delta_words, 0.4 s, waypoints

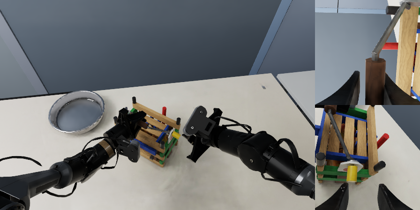R 96 526 346, -49 65 58, 53 -30 79, 33. L -51 533 398, 67 11 73, -6 99 -10, 24. Camera 746, 0 76 65, 100 0 0

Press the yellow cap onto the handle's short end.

R tipaway 0 open 1 L left 20 down 21 near 26 tipnear 2 tipleft 2 close 1
